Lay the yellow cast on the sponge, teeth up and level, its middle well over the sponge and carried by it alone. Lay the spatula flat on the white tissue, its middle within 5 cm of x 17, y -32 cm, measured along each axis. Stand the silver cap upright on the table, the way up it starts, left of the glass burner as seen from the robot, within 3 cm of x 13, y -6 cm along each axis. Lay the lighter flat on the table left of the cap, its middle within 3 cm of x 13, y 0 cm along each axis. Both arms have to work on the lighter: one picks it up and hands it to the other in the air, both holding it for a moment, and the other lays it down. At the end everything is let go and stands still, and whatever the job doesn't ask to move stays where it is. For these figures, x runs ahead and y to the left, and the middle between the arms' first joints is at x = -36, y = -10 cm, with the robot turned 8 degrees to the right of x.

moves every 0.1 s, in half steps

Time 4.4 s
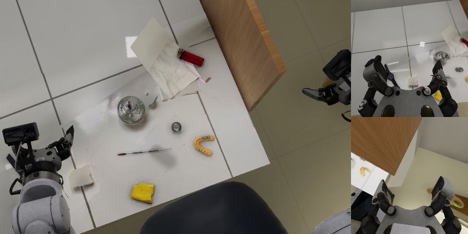C580 R589768328442557558570499572121e616753216 L420764289481557580597500523121e458760172

L527514502496508500460
L556526504492514498460
L546522502494512499460
L546522502494512499465
L556530504491514499476
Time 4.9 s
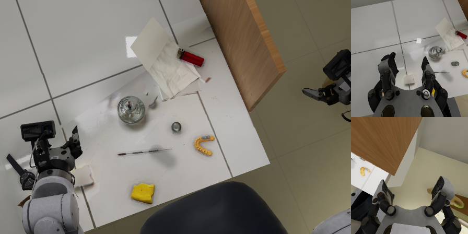C580 R589768328442557558570499572121e616753216 L431768290489561578599500514060e459760171

L570536505489518498489
L546522502494512499500
L543520503494512499500
L557528502491514499500
L570534505491518499500
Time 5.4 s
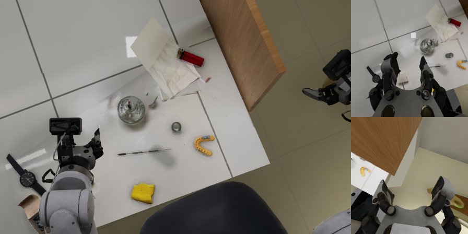C580 R589768328442557558570499572121e616753216 L445775291499567574600500501054e459760171

L546520505496512500500
L543520503495512501500
L556526504492516502500
L570532505490518501500
L544518505494510499500
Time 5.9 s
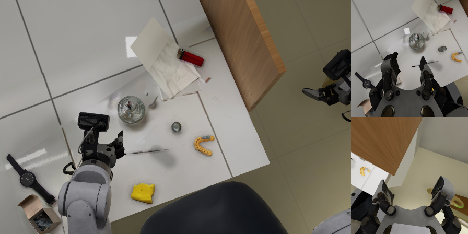C580 R589768328442557558570499572121e616753216 L458782291508572569599500489054e460760173

L545520504494512499500
L558526505492516502500
L572532504490518501500
L546518505495512501500
L543520503495512501500e493500512
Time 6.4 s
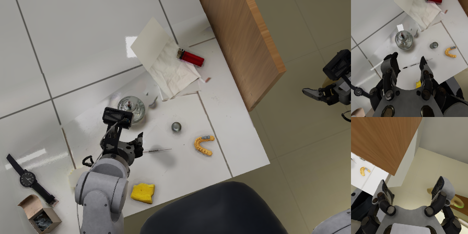C580 R589768328442557558570499572121e616753216 L470787292514576564598500478054e461761176

L556526504493514503500e493500519
L570532505492518502500
L545520504495512501500
L543520503495512501500
L553524504493514503500
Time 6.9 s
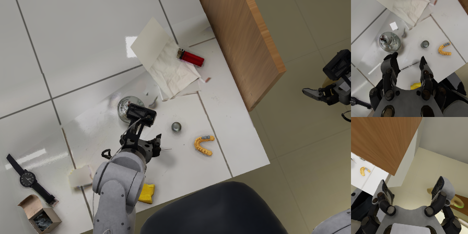C580 R589768328442557558570499572121e616753216 L482793292520579557595500467054e461761180

L558526505492516502500
L546518505493512503500
L536516503496510502500
L531512503496508502500
L527512502496506502500
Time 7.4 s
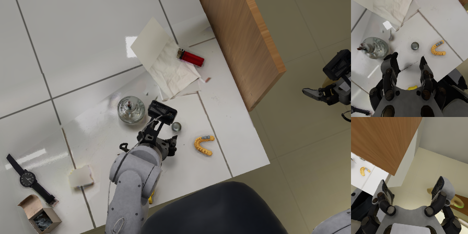C580 R589768328442557558570499572121e616753216 L493799293524583550590500457054e463761185

L522506502497506501500
L518506501
L515506502500504500500
L515506502499504502500
L515506502499504502500
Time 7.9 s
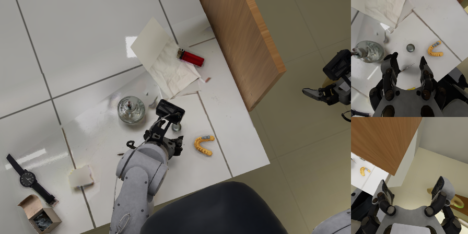C580 R589768328442557558570499572121e616753216 L497801293525584548589500454054e464760187

L515504502497504501500
L509502501
L503500502
Le490500501
hold
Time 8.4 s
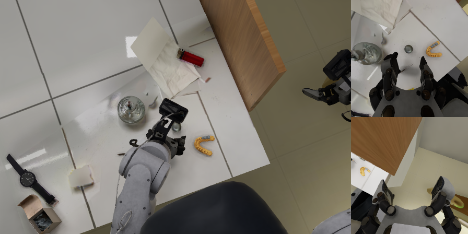C580 R589768328442557558570499572121e616753216 L498801293525585547588500453054e464760189

hold
hold
hold
L504514512
L508528526
L509542527
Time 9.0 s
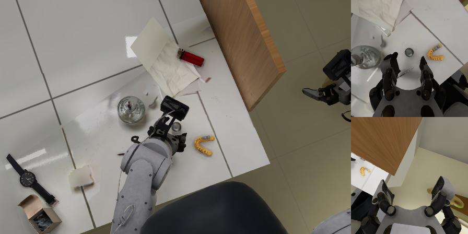C580 R589768328442557558570499572121e616753216 L499805297525585547588500453054e464760191

L509548524
L505546515
L503536507
L501524503
L502518501
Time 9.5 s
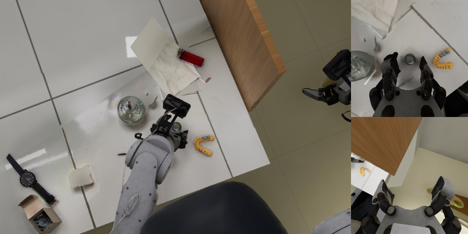C580 R589768328442557558570499572121e616753216 L500814299525585547588500453054e464760194

L501508503502500501460
L502502501502500501460
L500498500500500500460
L501500498500500500473
L500500500500500500473
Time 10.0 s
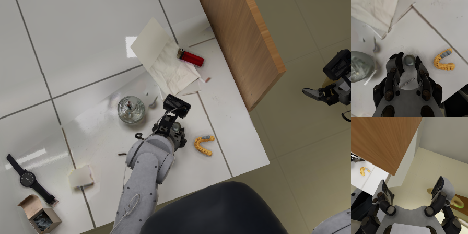C580 R589768328442557558570499572121e616753216 L500815300525584547588500453029e464760194

L500500500500500500473
L500478500
L500456500
L501432503
L502420501
L502446504
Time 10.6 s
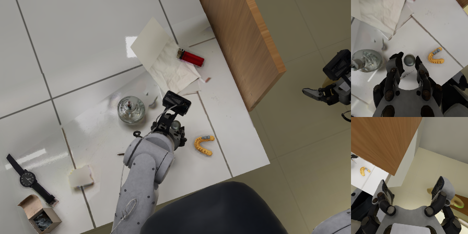C580 R589768328442557558570499572121e616753216 L500803299525585547588500453029e465760194

L503478507
hold
hold
L472498488500504500490
L446498477500510500490
L427500474500510500490
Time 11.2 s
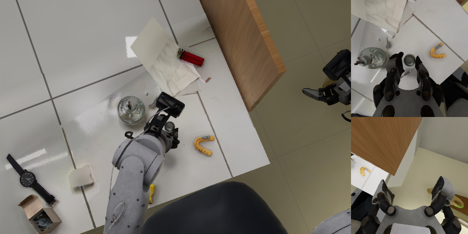C580 R589768328442557558570499572121e616753216 L494801297528584546586500448029e461760192

L427500474500510500490
L427500474500508500490
L427500477499508502490
L425500480499510502490
L425500485502510501490e436488487
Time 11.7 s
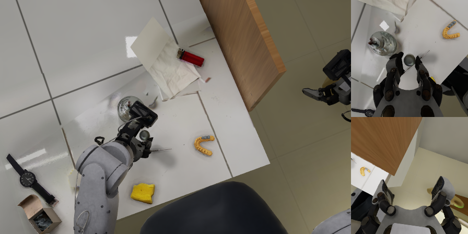C580 R589768328442557558570499572121e616753216 L477801291533584543580499440029e449759187

L421500494502510501490e432482496
L421500503501512503490
L422498509501512503490
L427504524499510502490
L432508538500508500490e445470541
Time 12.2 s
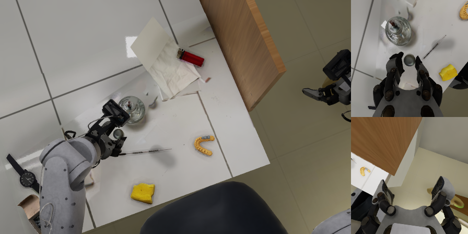C580 R589768328442557558570499572121e616753216 L460802293537584539573499432029e436754190

L439508543500508500490e443466545
L460506523501506503490
L478520517499504502490
L486534515
L486534515e480482518
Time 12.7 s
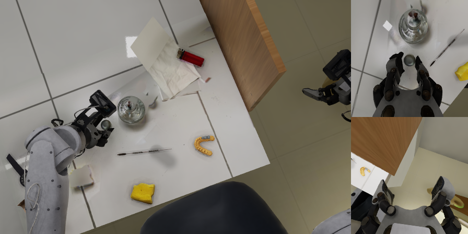C580 R589768328442557558570499572121e616753216 L451806299538584538570500429029e430750197

L490526513500502500490e475480515
L486522508
L492520505
L499516502
L502516501e482488506
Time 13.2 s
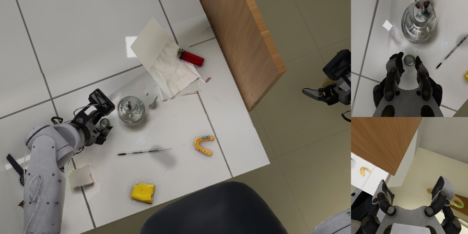C580 R589768328442557558570499572121e616753216 L450811301539584538570500429029e427748200

L502516501e480484506
L497516501
L500514500
L500506500500502500518
L500502500500502500518e492494502
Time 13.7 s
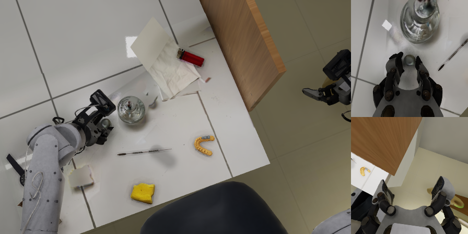C580 R589768328442557558570499572121e616753216 L450814301539584537569500428037e425746201

L502500501500500500515
hold
hold
hold
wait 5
R488510477496496495463 L494474494
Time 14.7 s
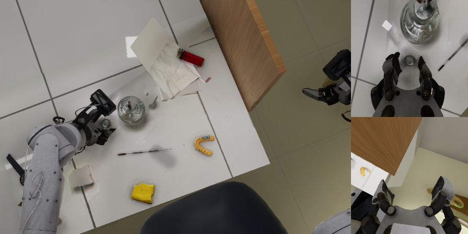C580 R589768328442557557569499572116e616752215 L450813301539584537569499428045e423745200

R475522452492490493463 L488448488502498501500
R467530438491488492475 L481442486505488499500
R468532434489488491493e522472452 L481454477505480496500
R468530436490488489500e528466454 L480464471505478496500
R469532435489486487500 L483472474508478495500
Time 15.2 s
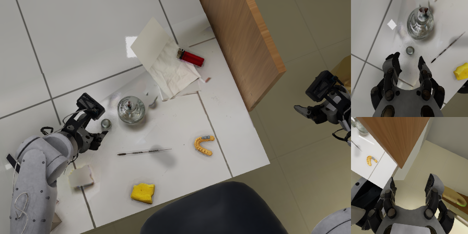C580 R581774314442566547562499578085e619748206 L446801297535582546579500439045e419744190

R464530436490486489500 L483480474508476495500
R463530438490486489500 L484484472505476496500
R461532441490486489500e521470473 L485486475505478496500e493496449
R458530442491486488500e527468479 L484488476508478495500
R457532439489484487500 L485492475507476497500
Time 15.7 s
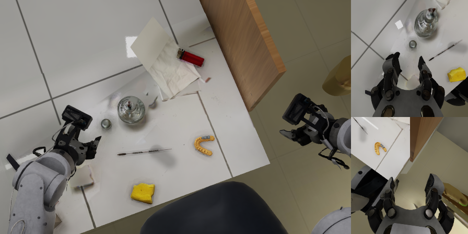C580 R573781301444574536554499584085e622743200 L442798292528578556590500455045e418744178

R452530445491484488500 L485494475507476497500
R448530450492484486500 L487492476507476497500
R447528452491484488500e519488514 L484494476505476499500
R443526459492484486500e524492531 L485492475508478498500
R441530462492482483500 L483492474508478498500
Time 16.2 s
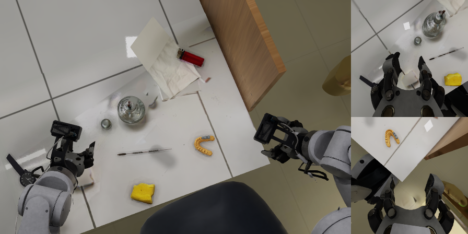C580 R561789289450584524543500590085e625741202 L438795286516574566597500476045e420744166

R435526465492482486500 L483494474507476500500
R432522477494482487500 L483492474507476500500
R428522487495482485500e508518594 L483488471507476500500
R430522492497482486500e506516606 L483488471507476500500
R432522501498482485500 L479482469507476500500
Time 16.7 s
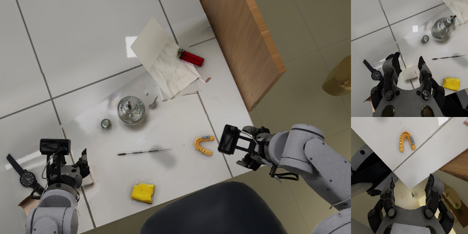C580 R545796283459591511530502595085e626745220 L432793280500569572600501499045e424743155

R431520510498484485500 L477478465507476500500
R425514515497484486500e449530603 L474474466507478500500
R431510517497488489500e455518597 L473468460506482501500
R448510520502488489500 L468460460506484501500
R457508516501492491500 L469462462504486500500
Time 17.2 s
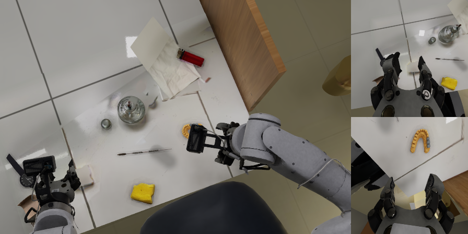C580 R530801285471596504519501598085e614753241 L426785271486564575598500517045e428739144

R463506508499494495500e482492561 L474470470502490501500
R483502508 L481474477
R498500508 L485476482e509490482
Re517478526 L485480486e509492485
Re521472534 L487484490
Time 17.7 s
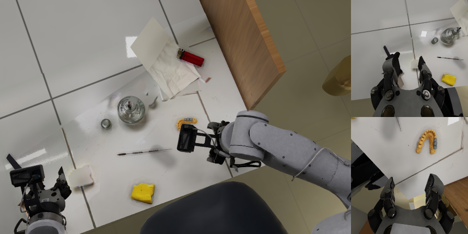C580 R525802285472596503516502599085e612750251 L421778265483564575598501522045e429735138

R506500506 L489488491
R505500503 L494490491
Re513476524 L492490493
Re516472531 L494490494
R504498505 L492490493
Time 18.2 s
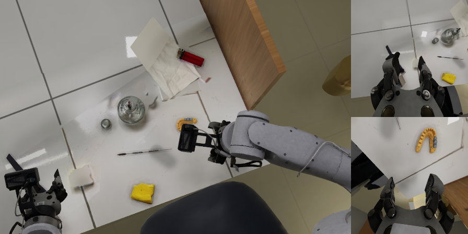C580 R525802286473596503516502599085e615745257 L419775263483564575598500522045e429734137

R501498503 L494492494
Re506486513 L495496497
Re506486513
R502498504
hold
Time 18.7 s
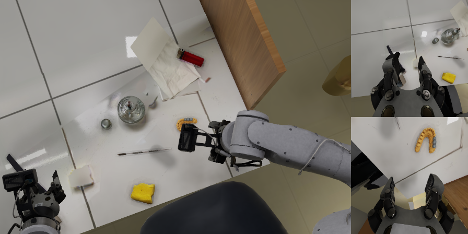C580 R525802286473596503516501599085e616743260 L419775263483564575598501522045e429733136

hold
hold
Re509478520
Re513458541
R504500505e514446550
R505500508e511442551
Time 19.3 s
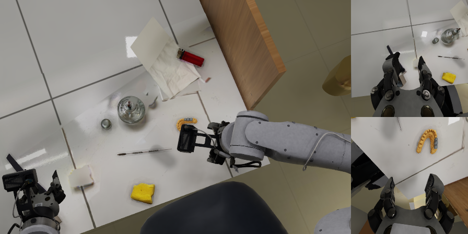C580 R525802285472596502516502599085e618737265 L419775263483564575598501522045e429733136

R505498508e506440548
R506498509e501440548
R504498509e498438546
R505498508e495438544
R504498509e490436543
